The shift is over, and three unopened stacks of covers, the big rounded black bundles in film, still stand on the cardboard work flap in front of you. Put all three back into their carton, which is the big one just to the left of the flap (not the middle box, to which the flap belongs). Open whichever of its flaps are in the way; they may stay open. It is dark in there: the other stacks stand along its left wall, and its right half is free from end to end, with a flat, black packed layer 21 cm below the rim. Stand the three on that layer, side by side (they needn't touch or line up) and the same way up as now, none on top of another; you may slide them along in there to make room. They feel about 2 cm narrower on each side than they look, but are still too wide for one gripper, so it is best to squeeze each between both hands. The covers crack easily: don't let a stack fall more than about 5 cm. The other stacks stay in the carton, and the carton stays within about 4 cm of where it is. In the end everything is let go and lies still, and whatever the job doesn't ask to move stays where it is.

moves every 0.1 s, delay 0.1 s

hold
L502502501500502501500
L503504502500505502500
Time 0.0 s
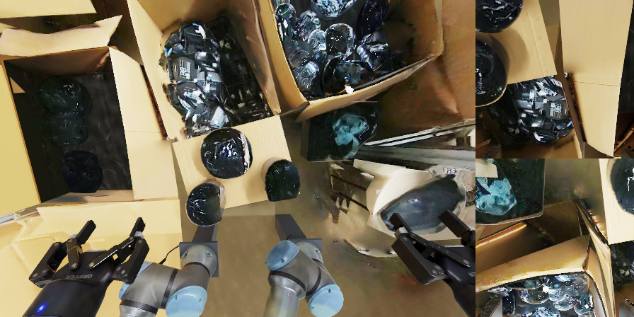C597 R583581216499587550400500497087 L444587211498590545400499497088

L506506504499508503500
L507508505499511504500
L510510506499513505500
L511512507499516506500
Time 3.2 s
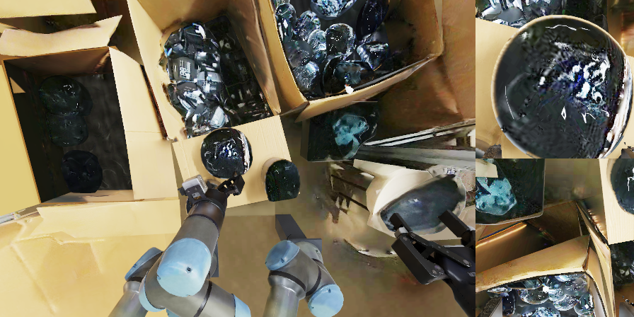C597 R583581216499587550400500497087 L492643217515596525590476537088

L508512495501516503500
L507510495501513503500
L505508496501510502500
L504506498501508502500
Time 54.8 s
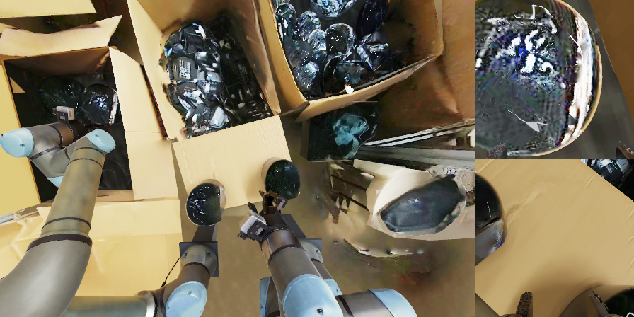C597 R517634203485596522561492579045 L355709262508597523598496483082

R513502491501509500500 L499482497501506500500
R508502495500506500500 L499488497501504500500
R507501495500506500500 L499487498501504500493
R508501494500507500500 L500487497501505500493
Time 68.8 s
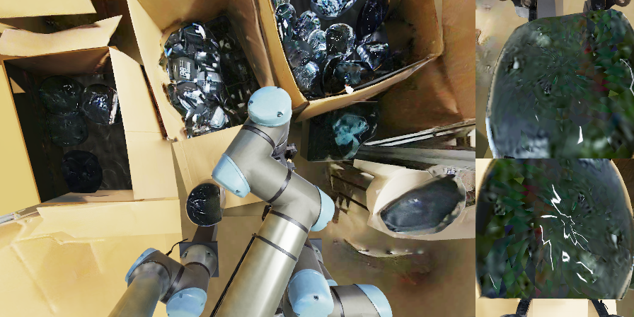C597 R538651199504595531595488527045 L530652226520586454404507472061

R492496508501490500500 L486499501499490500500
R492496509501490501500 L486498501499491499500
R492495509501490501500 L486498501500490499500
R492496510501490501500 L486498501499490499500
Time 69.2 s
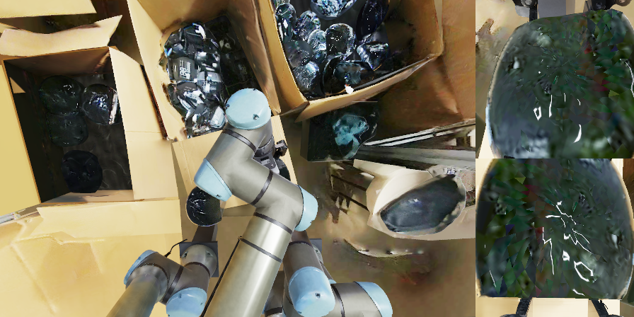C597 R535651201500595531591488539045 L525652227525586456408507461061

R492495510501490500500 L486498501499490500500
R491496510501490500500 L486499501499490500500
R491495510501490500500 L486499501499490500500
R491495510501490500500 L487499501500491500500
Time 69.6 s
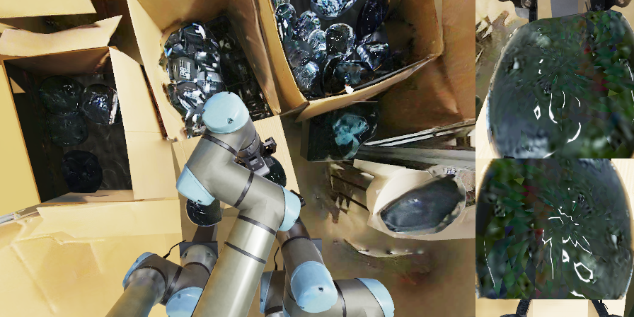C597 R533651204496595531586488550045 L519651228530586460414507449061

R492495509501491500500 L488498501500492499500
R492496508501492501500 L489498500500492499500
R493496508501493501500 L491499500499493499500
R493496508501493501500 L492499500499493500500
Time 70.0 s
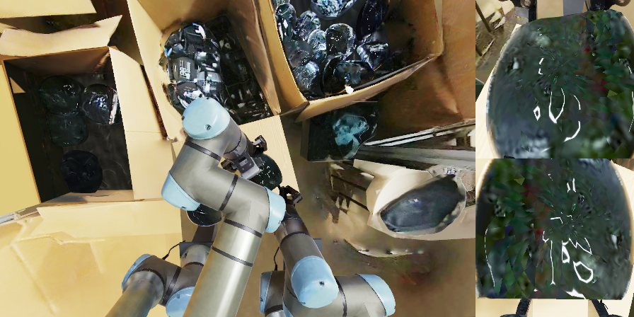C597 R530650206492595530580488559045 L514651228535586463420507441061

R494496508501494500500 L493499500499494500500
R494496507501494500500 L493499499499494500500
R494496506501495500500 L495499500499495499500
R494496506501495501500 L495499499499496499500
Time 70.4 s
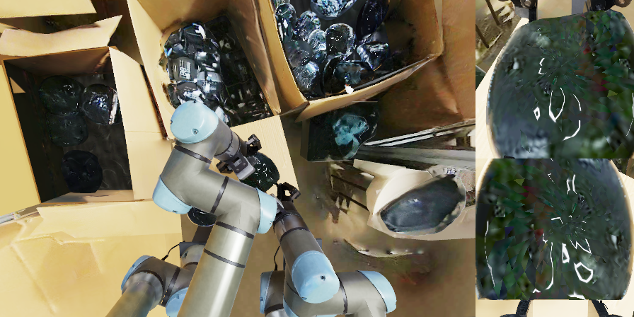C597 R529650208491595529575488565045 L511651229537586466425507435061

R495496505501496501500 L496499500500496499500
R495496505501496501500 L496499499500497499500
R497496504501497500500
R496497504501497500500 L499499499499498500500
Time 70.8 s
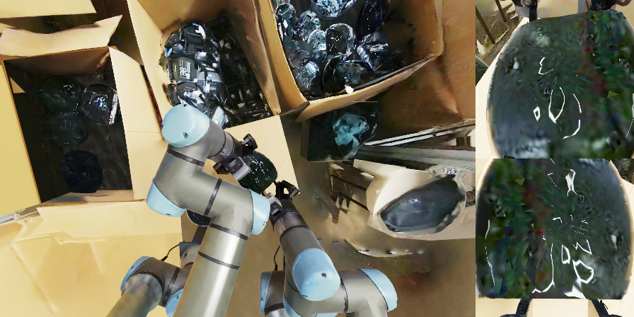C597 R528650209489595529572488568045 L509650229539586468428507431061

R496497504501497500500 L499499499
R496497504501497501500 L498499499499497500500
R496496504501497501500 L498499499
R496496504 L498499499500497499500
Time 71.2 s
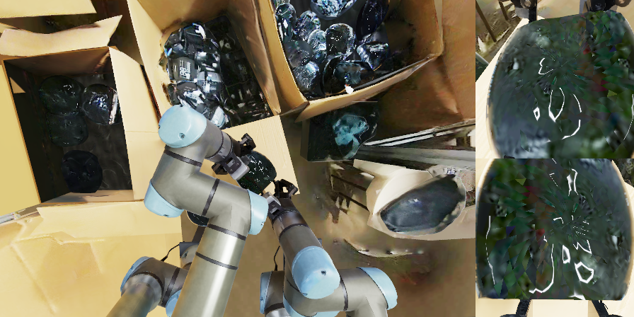C597 R527650210488595528570488570045 L508650229539586468429506430061

R496497504501498500500
R496497503501498501500 L499499499
R496497504501497501500 L499499499499498499500
R496496504501497501500 L499499499
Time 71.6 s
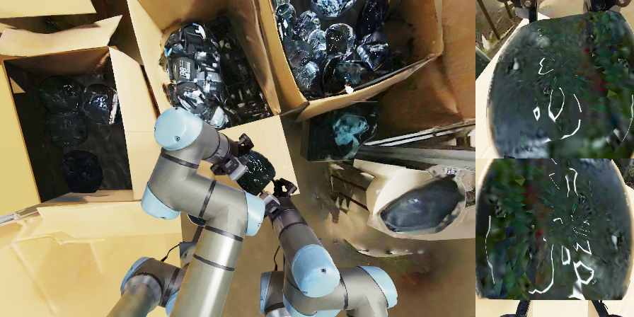C597 R526650211487595528568488572045 L506650229540586470431507428061

R496497504 L499499499499498499500
R497497503501498500500 L499499499499498500500
R496497503
R496496503501497500500 L499499499500498500500
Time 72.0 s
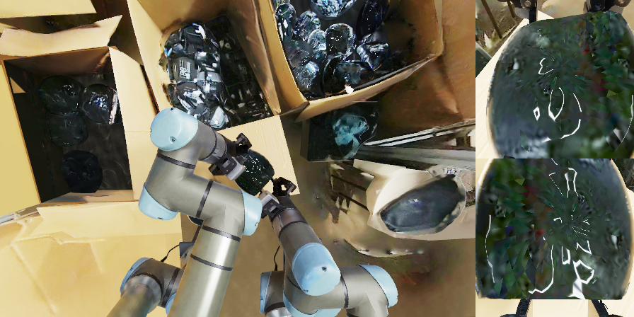C597 R526650211487595528567488573045 L506650229541586470433507426061

R496496504 L499500499
R496496504 L499500499500498499500
R497497503
R497497502
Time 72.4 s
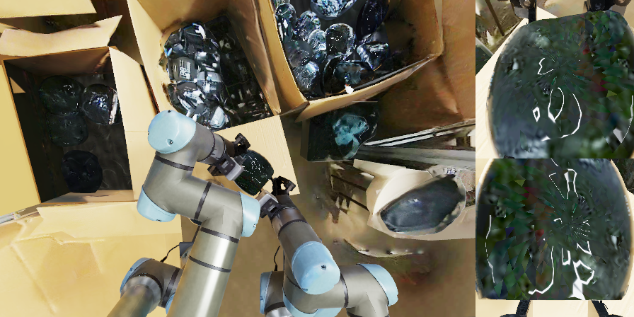C597 R525650212487595527566488575045 L505650229542586472435507425061

R498497502 L502499499
R498497502 L502499499
R498497502 L502499499
R498497502 L502499499
R498497502 L502499499
R498497502 L502499499
R498497502 L502499499
R498497502 L502499499
R498497502 L502499499
R498497502 L502499499
R498497502 L502499499
R493497505501497501500 L496499500499498499500
R489497507501494501500 L490499501499495499500
R485497509501492501500 L485499501499493500500
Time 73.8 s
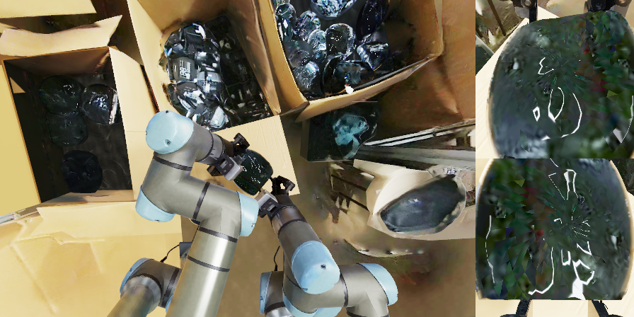C597 R524650212486595527564488576045 L504650230542586472436507424061

R486496509501492501500 L486499501500493500500
R489496508501494501500 L491499501500495500500
R488496508501494501500 L491499501500495499500
R487497508501494500500 L489499501499494499500
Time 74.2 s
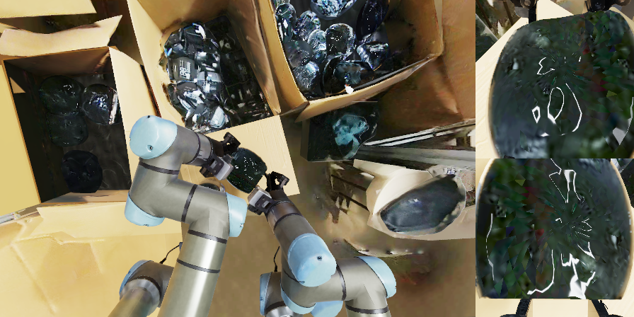C597 R521649215483595526558488581045 L499650230544586476442507419061

R484497510501492500500 L485499501500493499500
R485497510501492501500 L486499501500493499500
R485497510501492501500 L486499502500493499500
R484496510501493501500 L486499502499493499500
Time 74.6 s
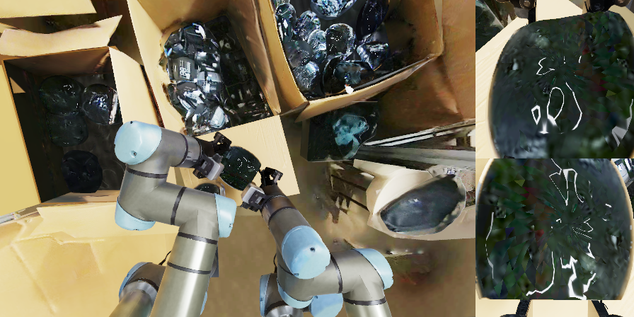C597 R516650217481595524551488585045 L493650231546586480449507414061

R484496510501492500500 L486499502499493500500
R484496509501492501500 L486499501500493500500
R484497509501492501500 L486499501500493500500
R483497509501492501500 L485499501500493499500
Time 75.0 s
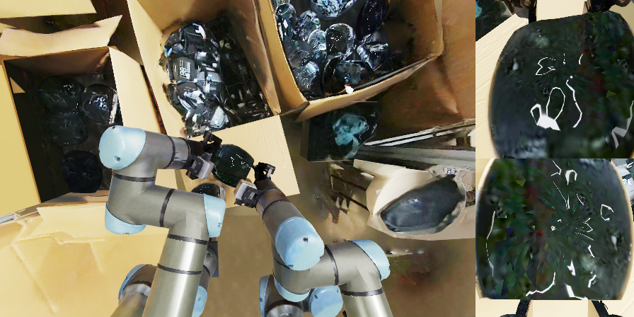C597 R512649220479595523543488590045 L487650232548586484457507410061

R483497510501492501500 L486499502499492499500
R483497510501492501500 L486499501500492499500
R483497509500492501500 L486499501500492499500
R482497509500492500500 L485499501500493499500
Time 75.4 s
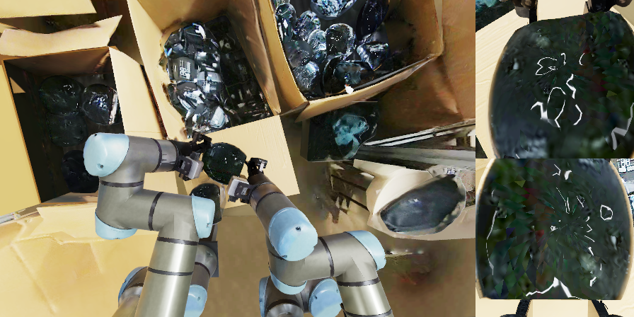C597 R507649224477595521534488593045 L481650233549586489466507406061

R482497509500492500500 L486499502499493499500
R482497509501492501500 L486499501499493499500
R483497508501492501500 L486499500500493499500
R482497507501492501500 L486499500500493499500
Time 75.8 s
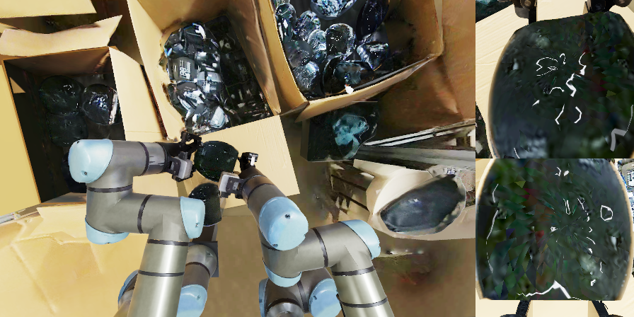C597 R502649227475595519525488596045 L475650233550586493475507403061

R482497507501492501500 L486499500500493500500
R482497507500492501500 L486499500500493500500
R487497505500495501500 L491499500500495500500
R486497505500495500500 L491499500500495499500
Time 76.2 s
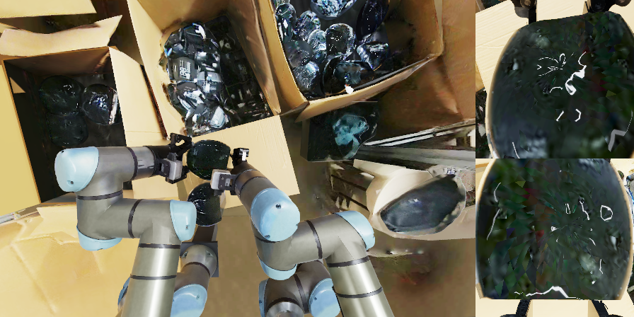C597 R496649229473595516517488598045 L470649233550586498484507402061

R485498505501494501500 L490499500500495499500
R481498506501492501500 L486499499500493499500
R482498505500492501500 L487499499500493499500
R481497506500492500500 L486499499500493499500
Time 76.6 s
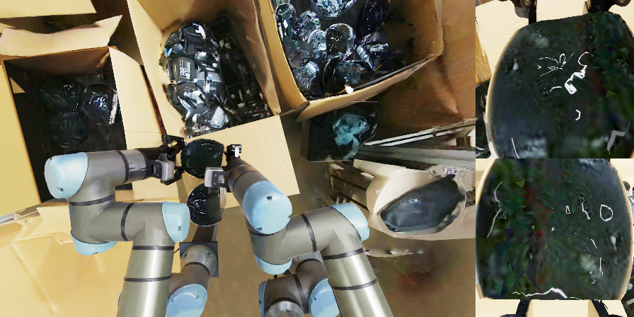C597 R492649231472595515510488599045 L465649233551586501491507401061

R481497505500492501500 L487499499500494499500
R482497504501493501500 L488498499500494499500
R483498503500494501500 L489498499500494499500
R484498503500494501500 L490499499500495499500
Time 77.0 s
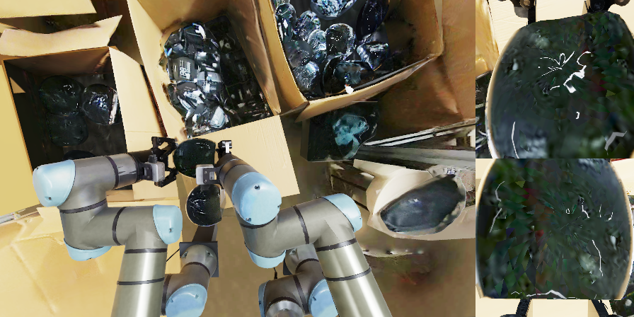C597 R487648233471595512501488599045 L460649233550586506499507400061

R486498503500495501500 L492499499500496500500
R487498502501495501500 L493499499500496500500
R488497502500496501500 L494499500500496500500
R490497502500496501500 L495499500500497499500
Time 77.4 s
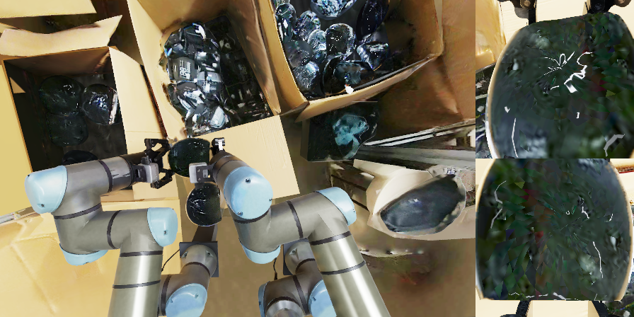C597 R483648234470595511496488599045 L456649233550586509505507400061

R490497501500497501500 L496499500
R490498501501497500500 L496499499500498499500
R490498501500497500500 L497499499
R491498501500497500500 L497499500500497499500
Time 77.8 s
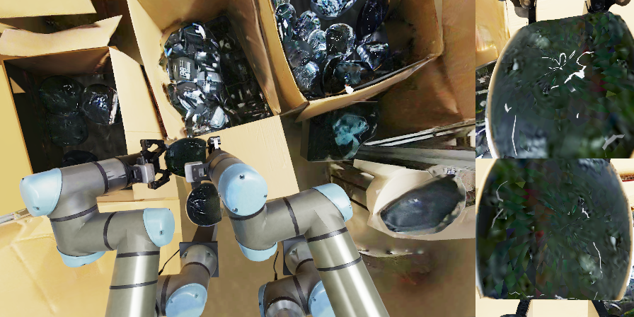C597 R481648235470595509493488599045 L454649232549586510508507401061

R492498501500497501500 L498499500
R492498501501497501500 L498499500500498499500
R492498501 L499499500
R492498500 L498499500500498499500
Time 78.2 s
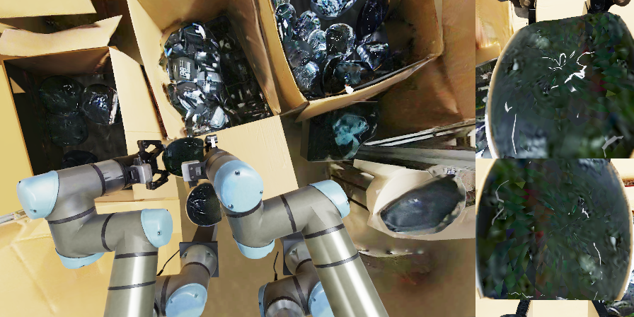C597 R479648235470595509490488599045 L452649232549586511510507401061

R493498500500498501500
R493498500 L499499500
R494498500 L500499500500499499500
R493498500500498501500 L499499500
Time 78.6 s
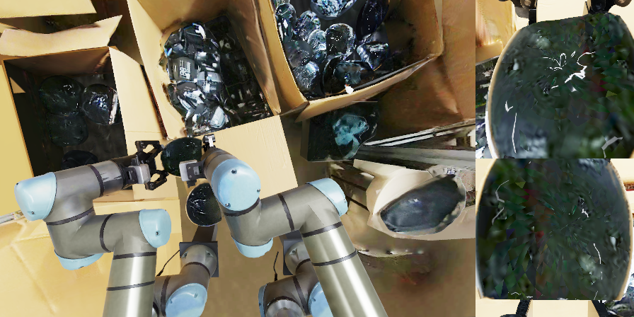C597 R478648235470595508488488599045 L451649232549586512512507401061

R494498500
R493498500 L499499500500499500500
R494498500500498501500 L500499500
R493498500 L499499500
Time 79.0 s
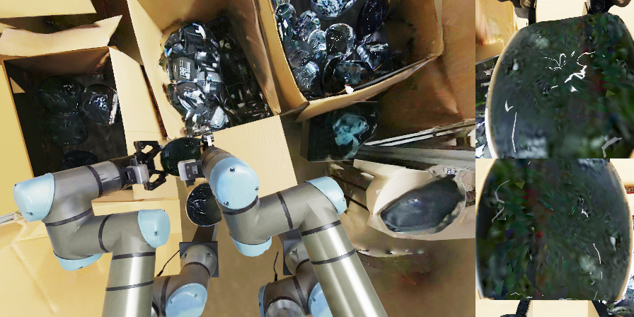C597 R477648236470595508487488598045 L450649232549586513514507401061

R493498500 L499499500500499499500
R493498500500498501500 L499499500
R494497500 L500499500
R495498499
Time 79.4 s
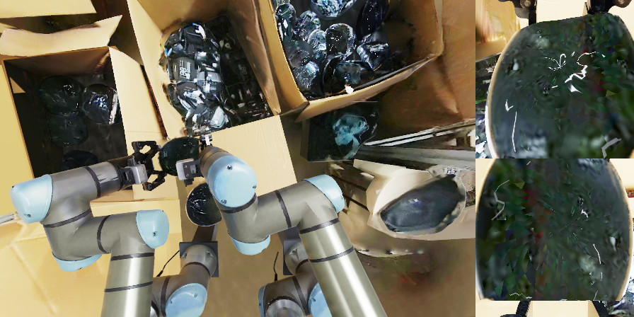C597 R476648236469595507486488598045 L449649232549586513515507401061

R496498499
R496498499
R496498499
R496498499
R496498499
R496498499
R496498499
R496498499
R496498499
R496498499
R496498499
R496498499
R490498500 L496500501500499499500
R484498501501498500500 L490500501
R480498501 L485500501500498499500
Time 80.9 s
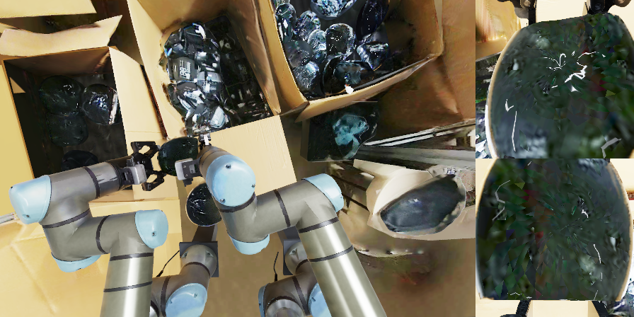C597 R475648236469595507485488598045 L448649232549586514516507401061

R480498502500498500500 L486499502
R480499502500498501500 L486500502
R483499501 L489500502500499500500
R483499500 L489500501
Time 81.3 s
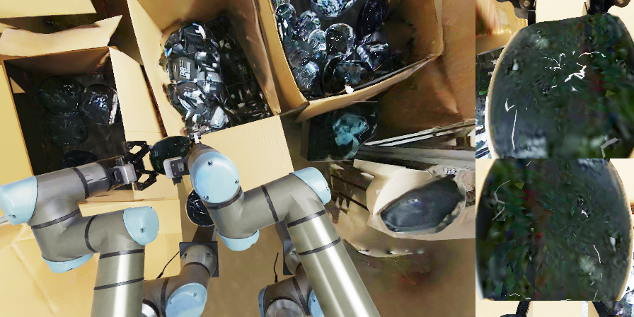C597 R469648237470595506483488598045 L442649232549586514517507402061

R482498501500498501500 L488500502
R480498502 L486499502500499499500
R480498501 L486500502
R480498501500498501500 L486500502500498499500
